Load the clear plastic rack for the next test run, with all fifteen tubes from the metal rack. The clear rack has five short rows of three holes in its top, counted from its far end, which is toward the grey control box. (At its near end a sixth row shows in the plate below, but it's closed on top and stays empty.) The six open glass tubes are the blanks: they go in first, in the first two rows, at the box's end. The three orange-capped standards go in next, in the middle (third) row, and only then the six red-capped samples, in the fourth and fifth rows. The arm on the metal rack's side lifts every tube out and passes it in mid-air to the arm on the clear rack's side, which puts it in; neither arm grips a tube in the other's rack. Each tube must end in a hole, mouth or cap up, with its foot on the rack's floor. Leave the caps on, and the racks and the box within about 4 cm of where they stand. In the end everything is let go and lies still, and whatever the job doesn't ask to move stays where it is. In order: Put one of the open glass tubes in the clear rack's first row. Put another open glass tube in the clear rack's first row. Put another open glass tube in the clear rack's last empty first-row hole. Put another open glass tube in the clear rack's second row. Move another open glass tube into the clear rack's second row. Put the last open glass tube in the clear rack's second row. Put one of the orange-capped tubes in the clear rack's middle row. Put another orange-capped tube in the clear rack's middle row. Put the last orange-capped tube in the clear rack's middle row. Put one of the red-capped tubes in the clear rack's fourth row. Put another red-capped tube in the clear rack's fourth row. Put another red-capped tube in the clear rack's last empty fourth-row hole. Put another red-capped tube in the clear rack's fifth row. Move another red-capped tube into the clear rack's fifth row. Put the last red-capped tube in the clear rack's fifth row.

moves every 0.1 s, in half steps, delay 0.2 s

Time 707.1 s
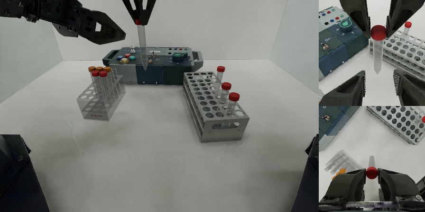C537 R490517349504600497437505577019 L482523343570543557564498423031

R496490499
R498494498
R500494500
R500496500
R502496500
R502496500
R502496500
hold
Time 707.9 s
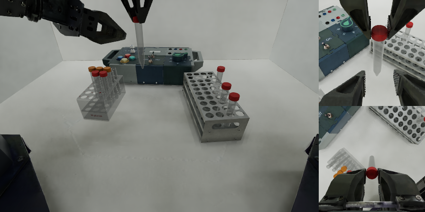C537 R490516349503600498436503577019 L483523343570543557564498423031

hold
hold
L509500506
L519502515498500500500
L537500527
L551502536498502498500
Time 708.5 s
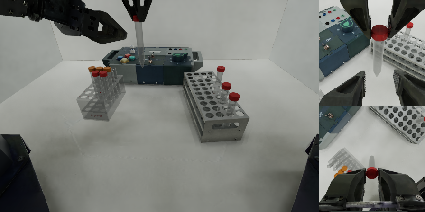C537 R490515349503600498436503577019 L485523345570543557564498423031

L545500535
L534498530
L516496520498498498477
L508496510500498500477
L502498502500498500486
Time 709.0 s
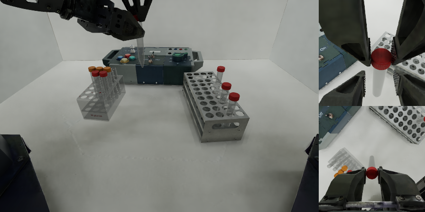C537 R490515349503600498436503577019 L492523351570543556563497423019

L500498500500500500494
L500498500500500500494
L500498500500500500494
R498500500500500500515 L500496502
R500502500500500500515
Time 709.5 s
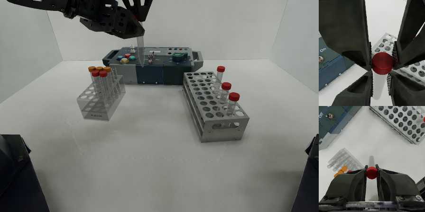C537 R490515349503600498436503577019 L493523351570544556564497423015

R500502500500500500512
hold
hold
hold
hold
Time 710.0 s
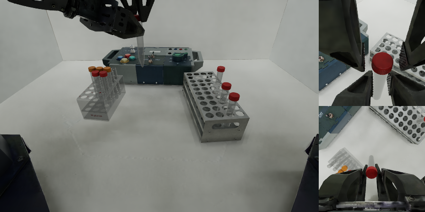C537 R490515349502600498436503577034 L493523351570544556564497423015

R504496501 L495498497
R505492505 L491498494502500498490
R512486511502502500500 L482500496502496498490
R520478519502504502500 L474506498
R543482526 L452510501498494502490
R563492529500504500500 L438514502498494502490
R579508524 L429512504
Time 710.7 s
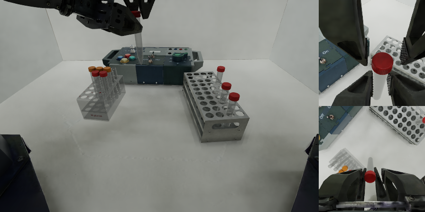C537 R492513350502600499436502577034 L490521351570542558565497424015

R584518519 L427512506
R579522512 L431512505
R579524512 L433512505500500502490
R580528510 L434512503
R583528513 L431512507496502499490
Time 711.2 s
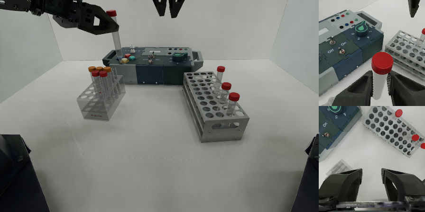C537 R511515354502600499437502578034 L474521354569541560566499425015

R584528511 L431510505496504499490
R586530511 L433506507
R584528511 L435502508498504500490
R582534509 L443508505500506498490
R580540508 L450516505500506498490
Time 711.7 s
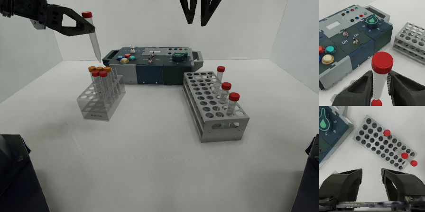C537 R526520356501600499437502578034 L461522355570542558564498423015

R572540506 L458518503
R559556503497500497500 L475530500498504498490
R545566502495498497500 L488538497
R535568500495498497500 L497540495
R527560500495500497500 L497534493
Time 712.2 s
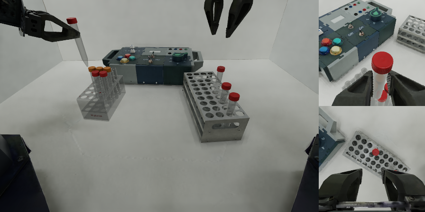C537 R540528357502600500437501578034 L454526356573541554560499420015

R518556500495500497500 L497534493495496497490
R512554501 L497532493497498497490
R508550502 L497530495
R508546502 L497526495
R510540500 L497522493497496497490
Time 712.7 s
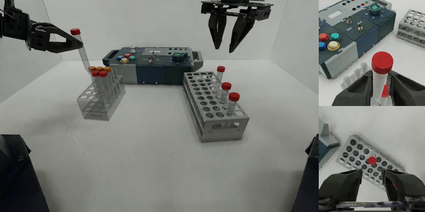C537 R543536357502600499436502577034 L454532357574541554559499420015

R511534498 L498520491497496497490
R506534499 L497520493
R506534501496500499500 L497520493
R506536499 L497520495
R506530501 L497516493
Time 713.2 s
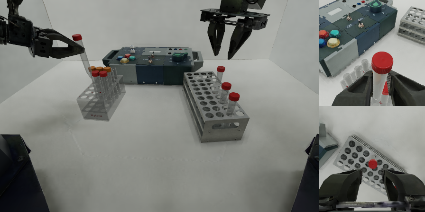C537 R543541358502600500436501577034 L454535357573541554560499420015

R505524497 L497510493
R505520497 L498510491
R505518497 L497508493
R507518497 L498508491
R505518497 L498508491
R505514497 L500506492
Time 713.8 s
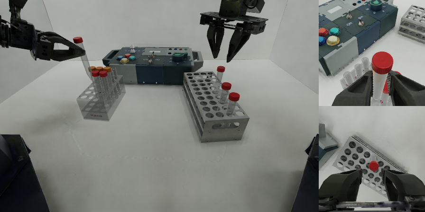C537 R543543358502600499436502577034 L453536357573541554560499420015

R502508498 L501502496
R502504498
hold
hold
hold
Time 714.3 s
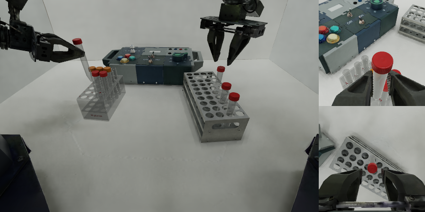C537 R544544357502600498436503577034 L453537356573541555561498421015

R500502500 L498508498
R502504500 L497516497498500502490
R500506500 L497530497
R500508500 L498540498497500503490
R500510500 L500554498
R500512500 L502562498
R502512500 L502566502
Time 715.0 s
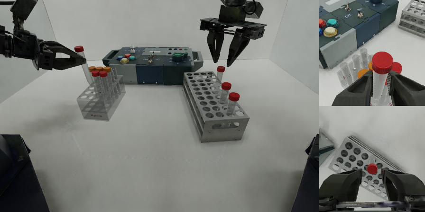C537 R544545357502600498436503577034 L453543356573543554560498420015

R502512500 L501564506500500498490
R500512500 L503548505
R500512500 L505534505
R500512500 L502514509501502504490
R500510500 L504500511502502509490
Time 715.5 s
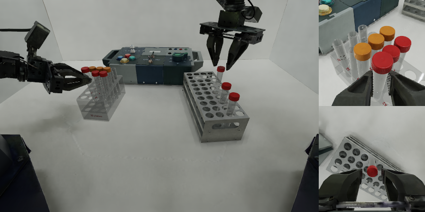C537 R544548358502600498436503577034 L453556356572543554561497421015

R500508500 L504494511500502510490
R500506498 L504492509498502510490
R500504500500500500477 L502494509498502508514
R500502500500500500477 L503492507503502505509
R500500500500500500486 L503492507503504503506
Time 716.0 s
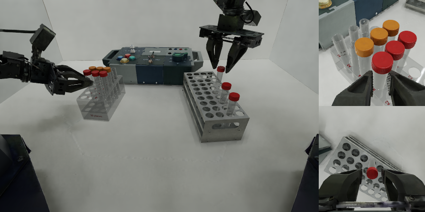C537 R544549357502600498436503577025 L453557356570548553562498421016

R500500500500500500492 L503492507
R500500500500500500492 L503492507
R500500500500500500492 L503492505
R495482505504500501490 L492494498500498500500
R488462509508500502490 L484496490
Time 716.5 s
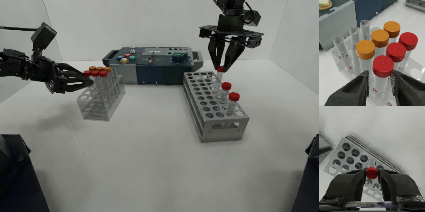C537 R544549357502600498436503577020 L453557357570548553561499421023

R490434510505500503490 L474490480
R491410512507500504490 L467484472
R491392510507498504490 L475460474
R492384508505498503490 L486438478
R487368505505496503490 L503420476498502498509
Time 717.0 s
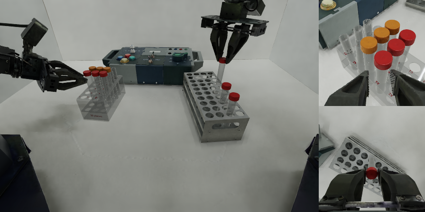C537 R544539357502600498437503577020 L448553355569548554561500421023

R481356502506496501490 L514410476501504496509
R454384496506494501490 L531422472500504498506
R428420492503496503490 L546436469500504498500
R422448490 L550454470
R418470491 L552470471500502498500
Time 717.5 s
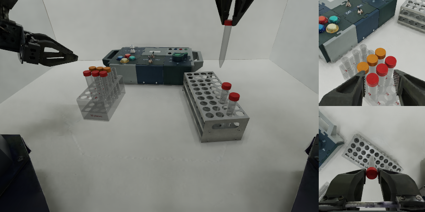C537 R540517357503600498435503576020 L452534351571546553560500420031

R414484491 L556480472
R406488489 L560482473499500496500
R430488492 L544490479
R430488492 L539492480
R424490493 L544492479497496497500
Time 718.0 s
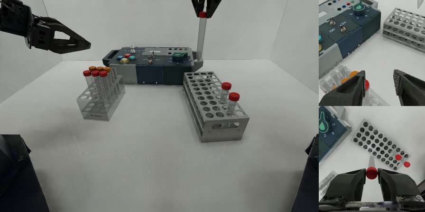C537 R523515354503600498435503576020 L465527345573544553558501419031

R408490489 L555490474498498498500
R428488490 L537496482
R428488490 L532498487497496497500
R424488493 L527496492497490497500
R418488491 L534496487495492497500
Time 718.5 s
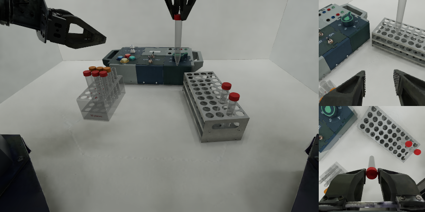C537 R510516352503600498435504576020 L473523341573542554559502420031

R433486489 L527500490495494497500
R445488491502500502490 L518508502494494499500
R450488493 L514510509494494501500
R454488494 L514512511493496503500
R459486493 L513508513
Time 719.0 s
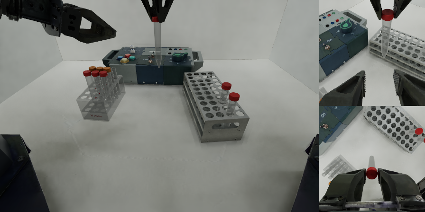C537 R498516351503600497436504576020 L479521340571541557562499422031

R464486494503500503490 L511504517
R468484495 L509504514
R471486493 L509506514
R471488493 L509506512
R471486493503500503490 L509506514498498502500
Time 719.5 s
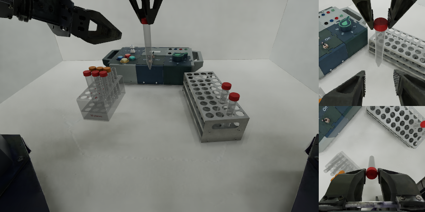C537 R493517350504600497436505577020 L481522341571542557563499422031

R475486494 L508506512
R481484496 L506504510
R486484497 L502504509
R488484497 L502502509
R488484497 L502504509
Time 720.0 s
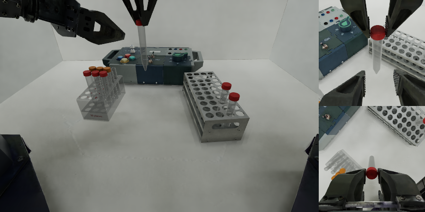C537 R491517350504600497436505577020 L482522342571542557563498423031

R488484499 L502504509
R490486498 L501504504
R495490497
R498494500
R498494500
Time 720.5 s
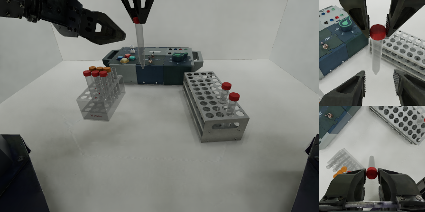C537 R490516349503600498436503577020 L482523343570543557564498423031

R500494500
hold
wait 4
L508500508
L519500517498498498500
L536504529
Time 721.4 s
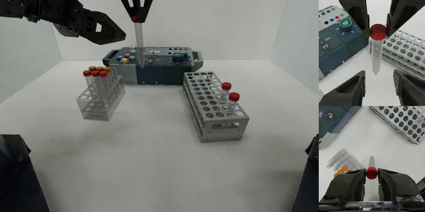C537 R490515349503600499436503577020 L483523344570543557564499423031

L551502538
L545504535
L534502530
L516500520498498498477
L508498510500500498477
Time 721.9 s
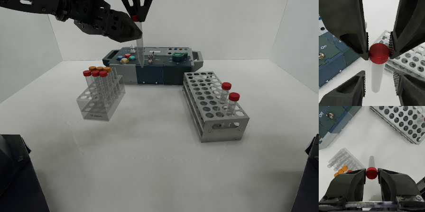C537 R489515349502600499436503577020 L491524350570543557564498423031

L502498502500500500486
L500496500500500500494
L500496500500500500494
L500496500500500498494
R498502498498502500515
